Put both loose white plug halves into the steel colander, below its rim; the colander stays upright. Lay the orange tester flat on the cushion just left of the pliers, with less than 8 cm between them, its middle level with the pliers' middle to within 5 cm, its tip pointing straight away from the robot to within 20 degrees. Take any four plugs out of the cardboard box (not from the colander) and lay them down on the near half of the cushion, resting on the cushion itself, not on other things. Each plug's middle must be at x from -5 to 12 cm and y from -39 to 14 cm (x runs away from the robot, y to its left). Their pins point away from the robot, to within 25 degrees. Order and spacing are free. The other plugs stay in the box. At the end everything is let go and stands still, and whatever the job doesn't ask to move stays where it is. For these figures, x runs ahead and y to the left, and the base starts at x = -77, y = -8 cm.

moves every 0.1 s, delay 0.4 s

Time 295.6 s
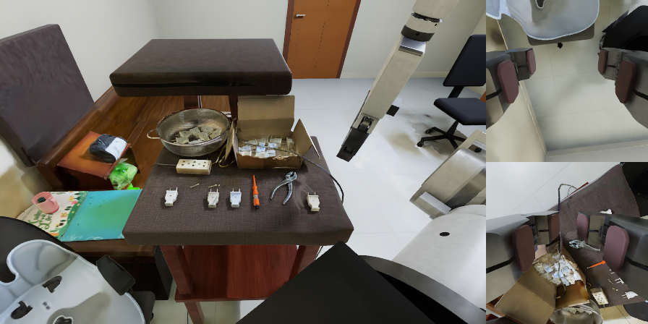C540 R563593368492599513445507416037e627484293 L342636261504600496599495490102e336592220 E465540

hold
hold
hold
hold
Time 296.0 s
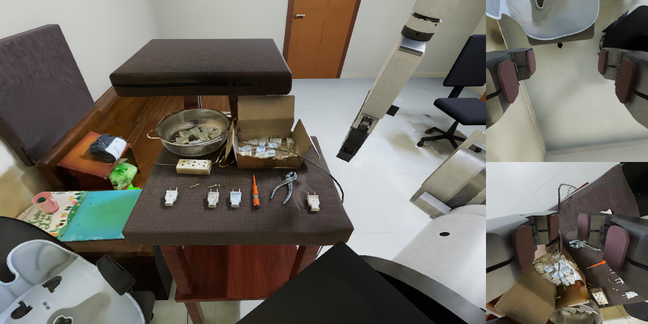C540 R563593368492599513445507416036e627484293 L342636261504600496599495490102e336592220 E465540

hold
hold
hold
hold
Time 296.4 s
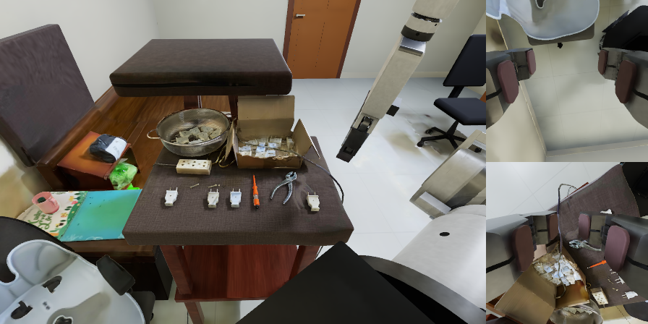C540 R563593368492599513445507416039e627484293 L342636261504600496599495490102e336592220 E465540

hold
hold
hold
hold
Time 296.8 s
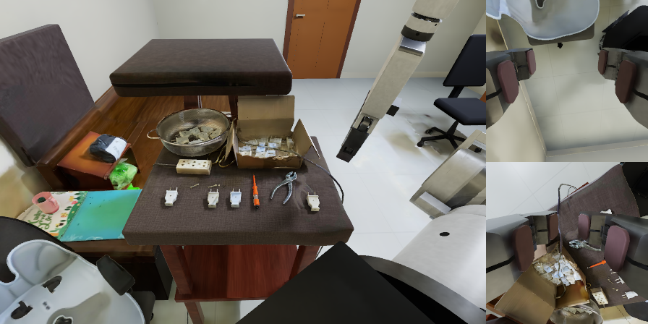C540 R563593368492599513445507416042e627484293 L342636261504600496599495490102e336592220 E465540

hold
hold
hold
hold
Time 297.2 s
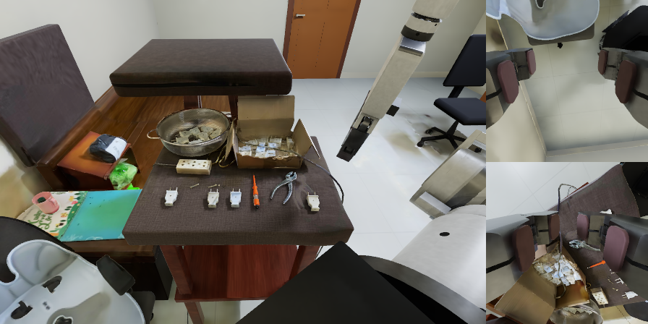C540 R563593368492599513445507416039e627484293 L342636261504600496599495490102e336592220 E465540

hold
hold
hold
hold
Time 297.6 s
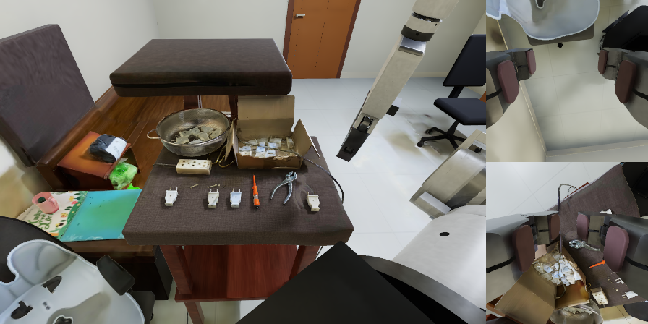C540 R563593368492599513445507416036e627484293 L342636261504600496599495490102e336592220 E465540

hold
hold
hold
hold
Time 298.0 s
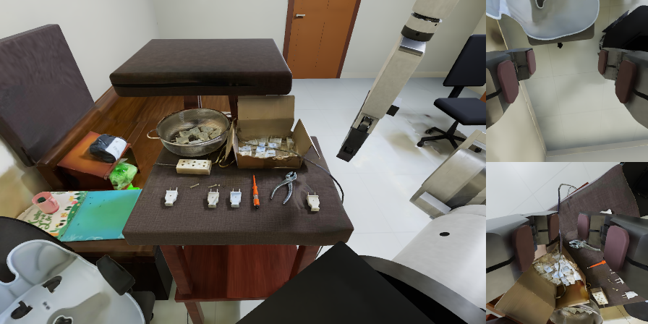C540 R563593368492599513445507416037e627484293 L342636261504600496599495490102e336592220 E465540

hold
hold
hold
hold
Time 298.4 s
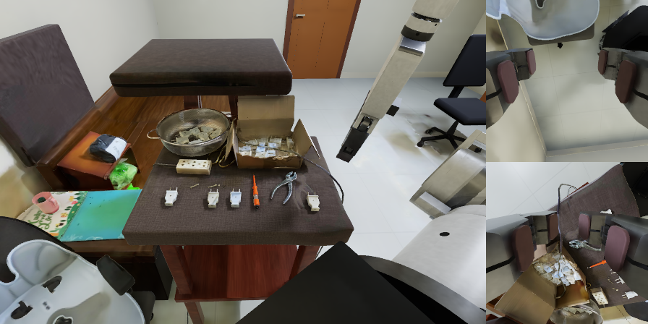C540 R563593368492599513445507416038e627484293 L342636261504600496599495490102e336592220 E465540

hold
hold
hold
hold
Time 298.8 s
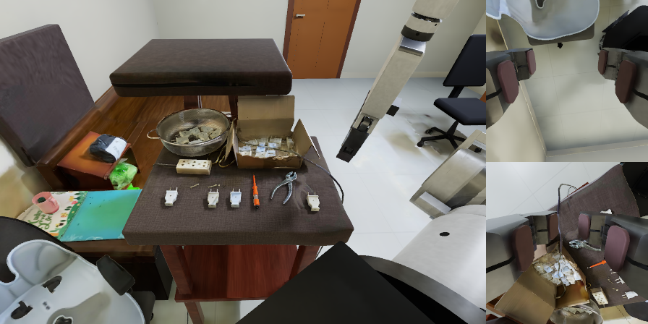C540 R563593368492599513445507416041e627484293 L342636261504600496599495490102e336592220 E465540

hold
hold
hold
hold
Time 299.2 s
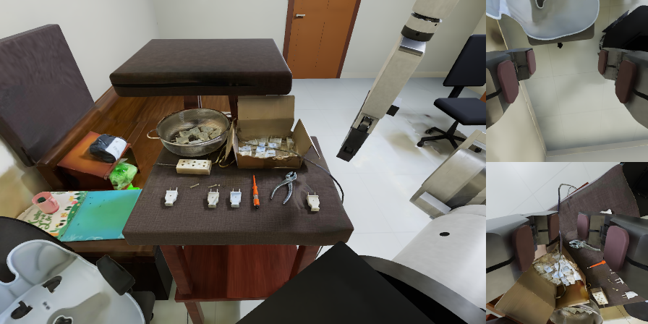C540 R563593368492599513445507416041e627484293 L342636261504600496599495490102e336592220 E465540

hold
hold
hold
hold
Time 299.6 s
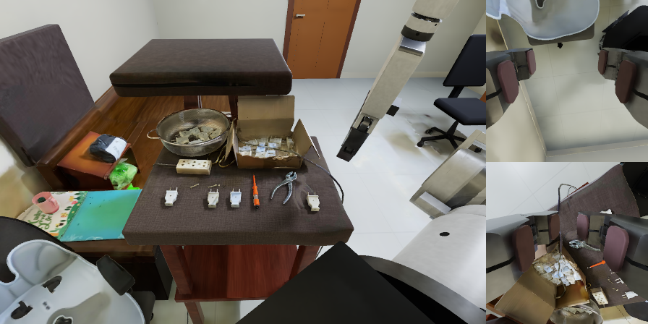C540 R563593368492599513445507416037e627484293 L342636261504600496599495490102e336592220 E465540

hold
hold
hold
hold
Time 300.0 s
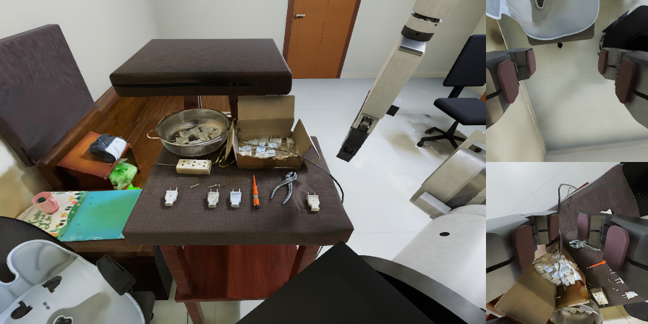C540 R563593368492599513445507416036e627484293 L342636261504600496599495490102e336592220 E465540

hold
hold
hold
hold
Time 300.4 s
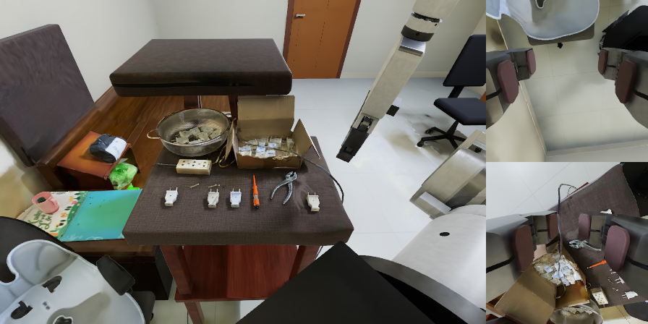C540 R563593368492599513445507416040e627484293 L342636261504600496599495490102e336592220 E465540

hold
hold
hold
hold
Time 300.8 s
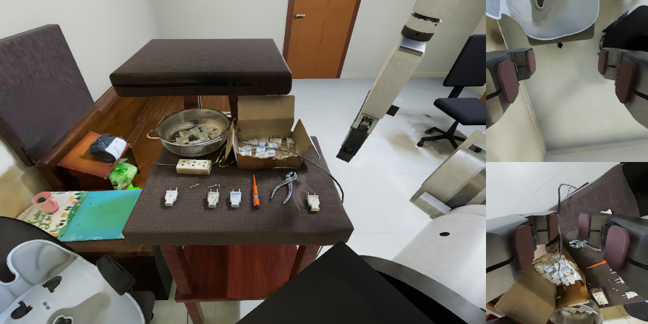C540 R563593368492599513445507416041e627484293 L342636261504600496599495490102e336592220 E465540

hold
hold
hold
hold
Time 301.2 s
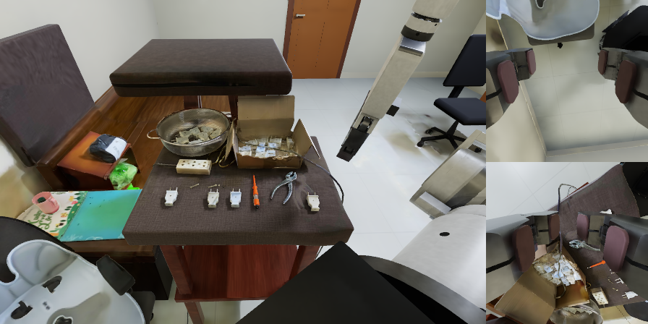C540 R563593368492599513445507416039e627484293 L342636261504600496599495490102e336592220 E465540

hold
hold
hold
hold
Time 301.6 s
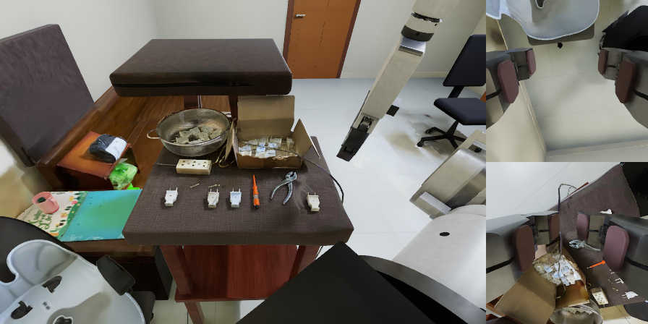C540 R563593368492599513445507416037e627484293 L342636261504600496599495490102e336592220 E465540

R500499500500500500540
R501499500500500500540
R500500500500500500535
R500500500500500500525
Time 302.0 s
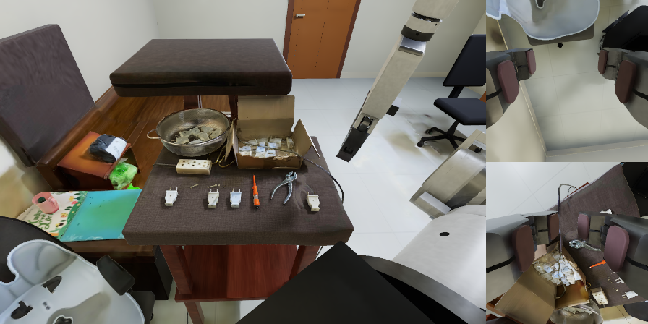C540 R563593368492599513445507416037e627484293 L342636261504600496599495490102e336592220 E465540

R501499500500500500508
hold
hold
hold
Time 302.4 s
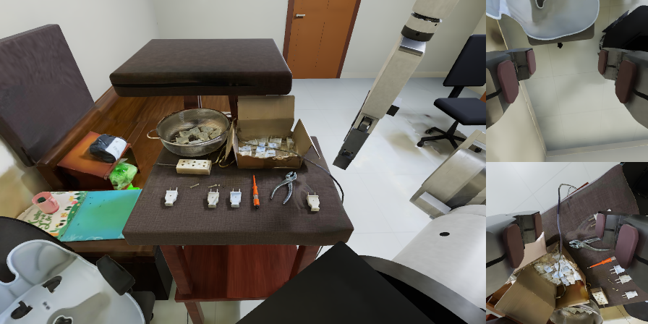C540 R563593368492599513445507416101e627484293 L342636261504600496599495490102e336592220 E465540

hold
hold
hold
hold
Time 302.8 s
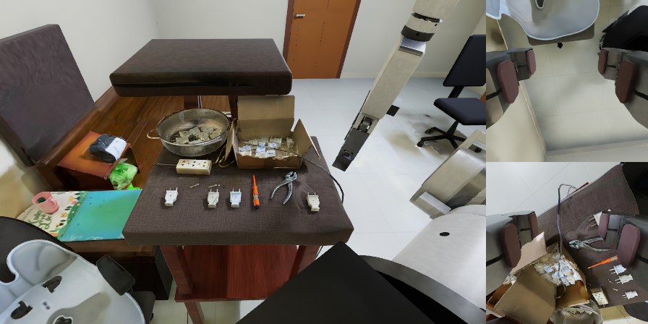C540 R563593368492599513445507416101e627484293 L342636261504600496599495490102e336592220 E465540

hold
hold
hold
hold
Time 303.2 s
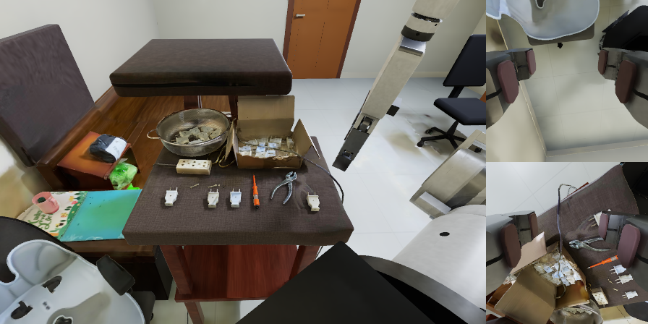C540 R563593368492599513445507416101e627484293 L342636261504600496599495490102e336592220 E465540

hold
hold
hold
hold
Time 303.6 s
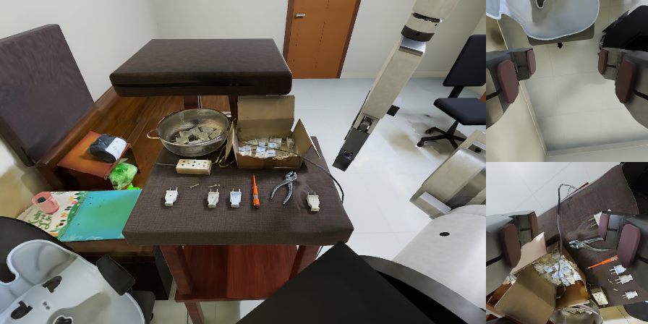C540 R563593368492599513445507416101e627484293 L342636261504600496599495490102e336592220 E465540

done
